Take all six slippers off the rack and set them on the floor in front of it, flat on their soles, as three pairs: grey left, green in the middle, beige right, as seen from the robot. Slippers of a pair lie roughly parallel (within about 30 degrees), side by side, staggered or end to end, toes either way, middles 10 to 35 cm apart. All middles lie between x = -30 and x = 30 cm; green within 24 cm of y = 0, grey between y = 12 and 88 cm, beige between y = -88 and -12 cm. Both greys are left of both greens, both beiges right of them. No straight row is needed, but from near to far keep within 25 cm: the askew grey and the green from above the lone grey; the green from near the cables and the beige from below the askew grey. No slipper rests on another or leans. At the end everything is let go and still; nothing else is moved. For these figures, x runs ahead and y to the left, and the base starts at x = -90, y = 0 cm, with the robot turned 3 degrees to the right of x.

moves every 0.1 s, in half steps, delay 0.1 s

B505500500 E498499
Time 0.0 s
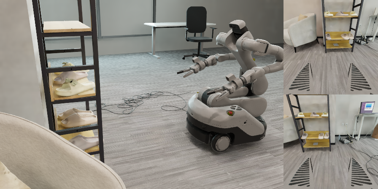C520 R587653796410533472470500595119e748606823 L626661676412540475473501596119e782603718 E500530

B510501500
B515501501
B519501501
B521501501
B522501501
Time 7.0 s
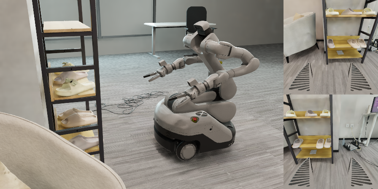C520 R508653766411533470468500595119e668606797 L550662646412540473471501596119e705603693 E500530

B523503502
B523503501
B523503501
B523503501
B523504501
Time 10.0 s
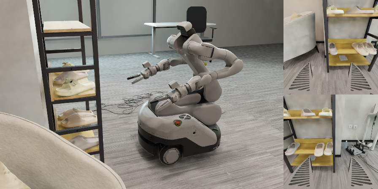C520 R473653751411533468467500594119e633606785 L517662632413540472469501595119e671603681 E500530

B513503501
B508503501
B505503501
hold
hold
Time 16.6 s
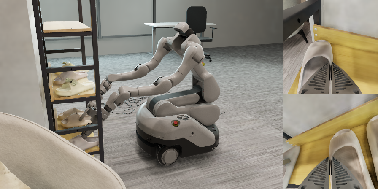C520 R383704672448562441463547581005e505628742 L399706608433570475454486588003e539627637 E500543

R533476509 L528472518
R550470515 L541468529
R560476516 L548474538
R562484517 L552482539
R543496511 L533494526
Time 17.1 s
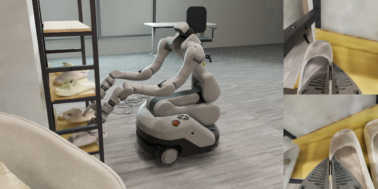C520 R390696675448562441463546581005e512635744 L406698612433570475454487588003e545635641 E500543

R522504503 L514502513
R508504501 L503502503
R504502499
R504502499
R504502499
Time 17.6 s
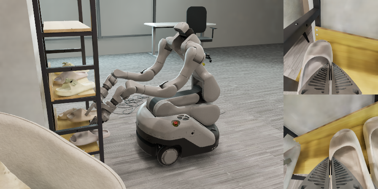C520 R394696676448562441463546581004e516638744 L409698615433570475454487588003e548638643 E500543

hold
hold
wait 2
R515494505499496497496 L511500512
R528490510499494496496 L522500522499502502497
R552486520503490492496 L539502541
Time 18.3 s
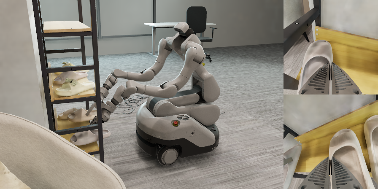C520 R396696676450562440463547580004e517639745 L410697616433570475454486588003e550639645 E500543

R572484523505488493496 L552504552497502503497
R576486526505490493496 L567508563
R573490527503490492496 L580512564497502503497
R559494520502492494496e515520535 L595516562494502504497e605544532
R543498517503494497496 L605520557494500504497e617538530
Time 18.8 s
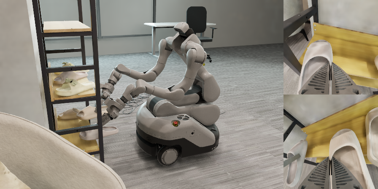C520 R413692680460566437459549577004e521643749 L424697629430566475456487589003e566648653 E500543

R536506523504496499496 L615526542495498502497
R535506527504496499496 L620530533495498502497
R551508524503496497496 L625542512492496504497
R560510529505496498496 L627552493492494504497
R580524543504496499496 L622564472495494502497
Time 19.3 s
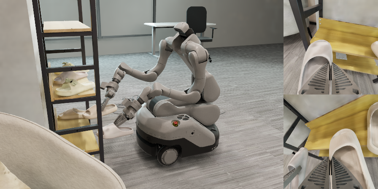C520 R424691684464567436457549576004e525647761 L451703636428562470454490588003e595654659 E500543

R596534552504496499496 L616570460496494501497
R596562571503502497496e594528596 L606572437496492499497
R585582584503506499496 L596574432498490499497
R553602603503512499496 L589576425501490498497
R533610607503514497496 L585574426503492497497
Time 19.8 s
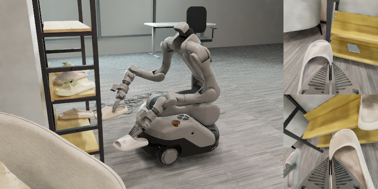C520 R444702698464568436458549576004e543653780 L477719622430561463448491585003e620650658 E500543

R506608612503520497496 L581570420504492495497
R495608613501522498496e558488558 L579568417506490496497
R488602614500526500496e553488542 L580564416506490494497
R486600620502528501496 L580562416507490492497
R490594621502532501496 L580560416510490491497e509494486
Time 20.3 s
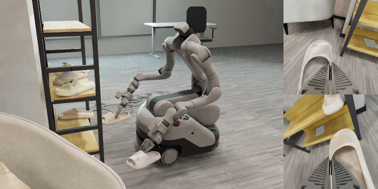C520 R444727725454569444473549583004e559651794 L497735601436565460440489579003e629646654 E500543

R492590622502536501496 L579562417510490491497e504494482
R498592616501536503496 L574570426511490491497
R502596611501536504496 L574574426512490489497
R505602595501532503496 L567580436511492491497
R509602579501526503496 L556586448509494493497
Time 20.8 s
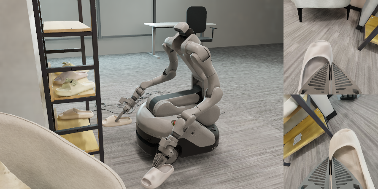C520 R442750753438568461498548588004e568651791 L518753581446574461432488572003e629644649 E500543

R505590553501518503496 L539584461506496496497
R503582535501512503496 L528578469503496497497
R500570519501506504496 L517570481
R500564513501504503496 L510568489
R498556506 L505558498
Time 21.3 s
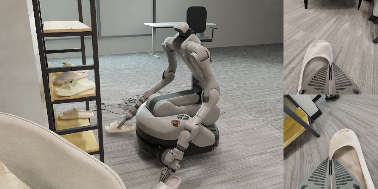C520 R445772765433568470508547588004e563653783 L528773574450578463429487569003e621646642 E500543

R496548501 L501552503
R494534494 L498536506
R494524487 L496522505
R494508487501500504523 L494508504500500500524
R494498492501500503523 L495502507502502501524
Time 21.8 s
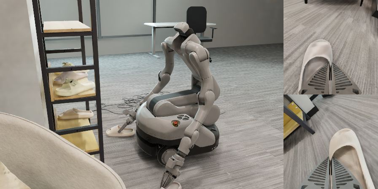C520 R446782765433568471509547588006e553654777 L529783574450578462428487569006e614648640 E500543

R496496494499498502519 L496500505502502501518
hold
hold
R496498499
R496498499
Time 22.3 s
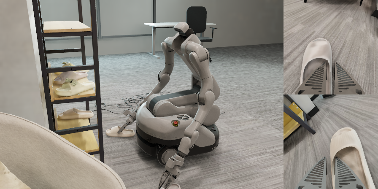C520 R446782764432567470509548587026e552654776 L529783575449578463429486569025e614648640 E500543

hold
hold
hold
hold
R504492501 L503486503
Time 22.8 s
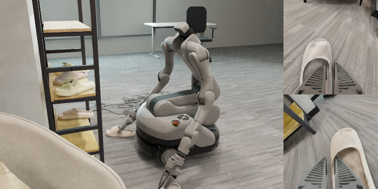C520 R445782764432567470508547588026e552654776 L529783575449578463429486569025e614647640 E500543

R507484505 L506472508
R515484505 L512456513
R516486508 L515450518
R516484508 L509438522500502500500
R516482510 L503432527499504502500
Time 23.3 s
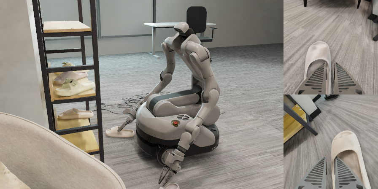C520 R446777764432567470507547588026e558654779 L529773577449578463429486569025e623646644 E500543

R518480510 L491422533501506503500
R518478508501500496500 L482416538503506503500
R518476508 L461406546502510505500
R516472508499498497500 L446400551502512505500
R516470510 L429398554502514507500
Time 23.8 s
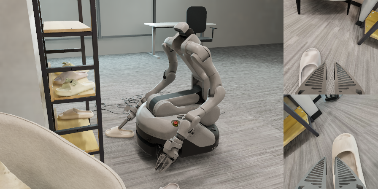C520 R448771765432567470507547588026e567653784 L522752587444576468435482574025e634641648 E500543

R515470512499498496500 L418400554502516507500
R514466509499496496500 L411404556504516508500
R510462508499494496500 L402406557505518510500
R506458506499492496500 L398408556503518510500
R502454505499492496500 L396408555503518510500
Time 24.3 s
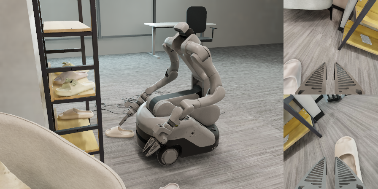C520 R449761767435568467505547588026e572651790 L501729601435574480447476581025e632642646 E500543

R495454502500490494500 L394406556505518510500
R491456501500488494500 L394406554503516510500
R482456498502486494500 L396406555503516510500
R478458497502486494500 L395402559505518510500
R467456491500486494500 L399400558506518508500
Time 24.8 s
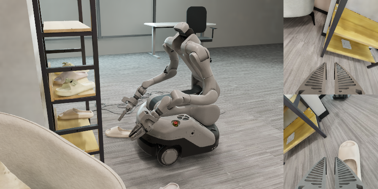C520 R447751767441571461498547588026e569649799 L477708616429570493461469587025e617647641 E500543

R462456489502486494500 L401396559504518508500
R453454484503486497500 L413402555503514510505e418504474
R448452478503486497500 L426410548503512510505e430496471
R447452471503486497500 L446432532501510504500
R449452465504488499500 L453440530501508503500
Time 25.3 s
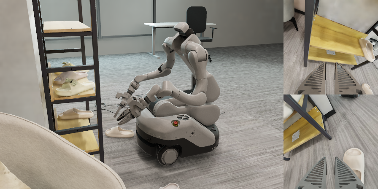C520 R437740763449574456489545588026e557648803 L458687630425566506475463590029e598649635 E500543

R454452463506492502500e453504482 L454438535503508503500
R458450456506494502500 L453436530502508505500e453478458
R465452454505496504505 L454432529501508504500
R470452452506498506505 L452428528501506504500
R479456450506500506505 L449420537503506503500
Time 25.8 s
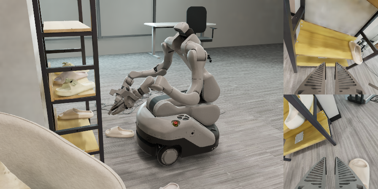C520 R426729755450576458484539590029e547649799 L447672640424563514483460590029e584645629 E500543

R482458449504502506500 L448418539503506503500e433466468
R485460450504502506500 L450420534502506505505e442460461
R485460450504502508500 L454424522501502503505
R486460449504502508500 L459430522501500503500
R485462450506504508500 L459432513
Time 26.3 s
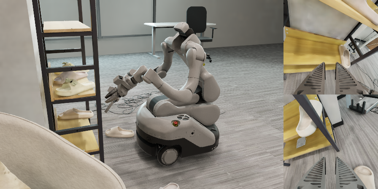C520 R421720744444574463483533593031e546651791 L436654651424561521490457590033e570636621 E500543

R484460450507504509500 L459428513501498503500e473400412
R482458449507502509500 L458422506502496501500e467388419
R478454448506502508506 L453414503501492503500
R474452447506502506506 L447408505501492503500
R468452445508500507505 L448408509501492503500e452380460
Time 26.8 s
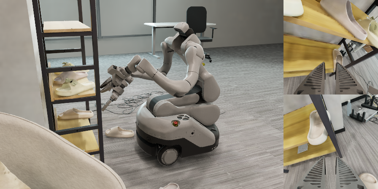C520 R416711733438572470484526595034e544653782 L427639660424561523489454588033e561614605 E500543

R464450445508500507500 L448406503501488503500e455378470
R461452448506498506500 L446402498502486505505
R458456450504498506500 L446406503502488505505
R454460455505498504500 L449414508503486503500
R452462456506498502500 L449414508503484503500e459384509
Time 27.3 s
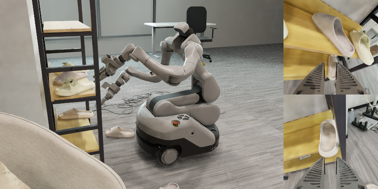C520 R406700721434570474482519597037e535652771 L416622665423561519483452586037e549588601 E500543

R447464456506498502500e438478472 L444406502501482504500
R445466458506498502500e437474474 L439404504502482507500
R440466466505500504500 L439410511502478507500
R440468466 L440424513501476504500e455384556
R445474468503500503500 L433418511500472506500
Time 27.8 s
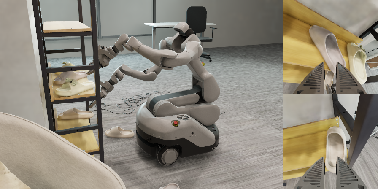C520 R394693711433571477481514597037e521646763 L403609667422562507469451581037e537564608 E500543

R449476470 L426414512499470508500
R456480474 L429436516497468508500e449400618
R461482478502500501500 L433448515495466507500e453414634
R470486483 L442454516493470508500
R476488483 L451468519494476506500
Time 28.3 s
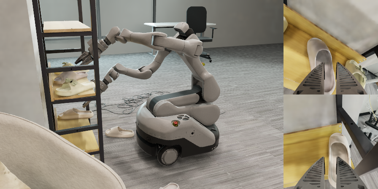C520 R383690705433571479481511597037e512640757 L387598667421559484449451571037e526542632 E500543

R481492487 L466490514495482502500
R483492488499502502500 L475494510497484503500
R490494492 L487496506499492502500
R498496495 L497496508
hold
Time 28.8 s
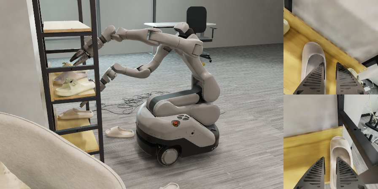C520 R379688703432570479481511598037e509637755 L380596669422556472442452565037e520539650 E500543

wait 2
R486518497500498500500 L497520490500498500500
R471538498500496500500 L490538480500494500500
R458548500 L479552469
R452550498 L467554472
R453544494 L465556473
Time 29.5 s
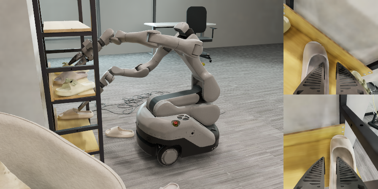C520 R374697702432570478479511597037e506635754 L376602665423556470440451563037e519543652 E500543

R458538492 L465556477
R469526491 L474542485
R478518490 L484530490
R487506494500500500464 L493514495498500499462
R495500496500500500464 L498506499498500499462
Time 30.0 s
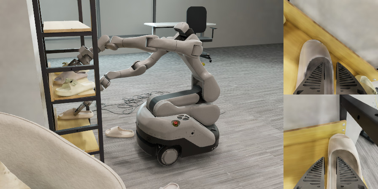C520 R366705701432570478480511597028e500628749 L370611660423557470440451563028e516550656 E500543

R499496496500500500481 L500502500497500501481
L503506499498500499494
L501506498498500499495
L501506498498500499495
L503504499500500500495
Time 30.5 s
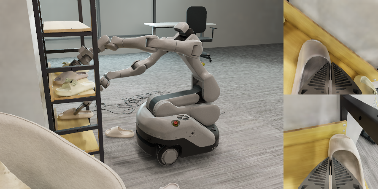C520 R366705700432570478480511597003e500627749 L370611660423556470440452564005e516550656 E500543

R506492500 L508496501
R513482500 L512488502
R534474501 L529472508
R551470505 L542460513
R562476505 L550458515
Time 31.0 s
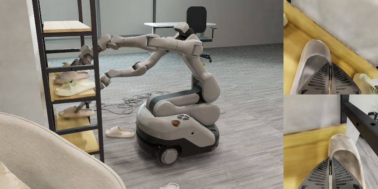C520 R369699700432570479480510597003e502630751 L374609662423557470440452564004e517548653 E500543

R564484505 L550462515
R541498504 L529474508e515470488
R518506502 L508484501e508482501
R505506504 L500486500
R503502503 L499492504
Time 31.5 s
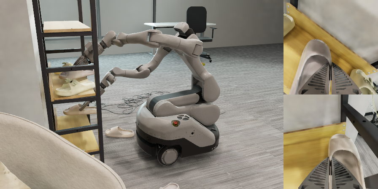C520 R378696700432570478480510597003e509637754 L381604664423557470440452564003e520541647 E500543

R503502503 L499494502
L499494502
L499494502
hold
hold
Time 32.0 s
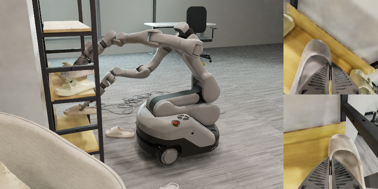C520 R378697701432570478480510597003e509638755 L381604664423556470440452564003e521541647 E500543

hold
R511498498 L514494507501502498497
R522498497499498502497 L530488512503506497497
R534500495 L544482513506508496497
R541504497499500502497 L554478510508508496497
R552504497499500504497 L569472515508512496497
R564506493 L581470517510514495497
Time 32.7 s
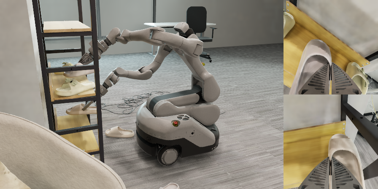C520 R385696700431569478479510597003e515642757 L391600669423559478443451566003e526536638 E500543

R573506496497498503497 L593470518511518493497
R580506496 L600472518511520493497e571472419
R586510502499500504497 L607480516510522495497
R587510505 L610482519511524498497
R593512511499500504497 L614502512510526497497
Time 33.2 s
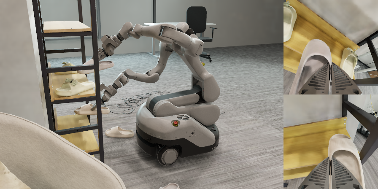C520 R403696700429566476478511597003e531650763 L415595676423564498453447571003e541531619 E500543

R594512516 L615518504510526497497
R596518527499502502497e609518523 L609550491508524496497
R596520533e615512523 L602572480507522498497
R596532540498502499497 L584606466503516497497e578580434
R588536552500504500497 L568624458501510498497
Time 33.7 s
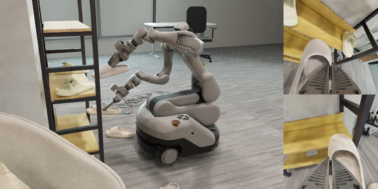C520 R425699706427564476479511597003e554654770 L441605677426565518469443576003e562540600 E500543

R569540570502506501497 L552644454
R559546575500506500497 L542646453500500494497
R543550583503508499497e568484547 L532644450498496493497
R534552584503508499497e559484537 L527644448498494495497
R524552583501506498497 L525642445498492495497
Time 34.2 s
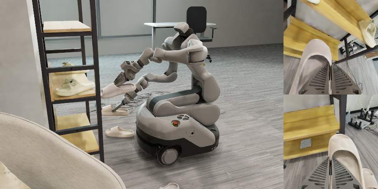C520 R439710724427565481484510598003e572652783 L450637666427566519469445577003e572558591 E500543

R519556587501506498497 L525642441498490495497
R513556589501508496497 L524642436496488494497e508570494
R510556588501508496497 L529642436496488494497e506570496
R507554585501508496497 L540650433496486492497
R506554587500508494497 L541646430496486494497
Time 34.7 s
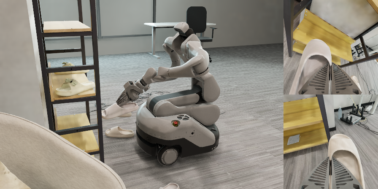C520 R442723745427567486490510599003e579649791 L455670651428568511462448576003e573573590 E500543

R504550586500508494497 L539636429495486496497
R503548588499508496497 L546634429496488494497
R505548589500508494497 L553630427496488494497
R506548591500510494497e502498507 L558626423495488496497
R508546587500508494497e499498504 L565624423495488496497e516556508
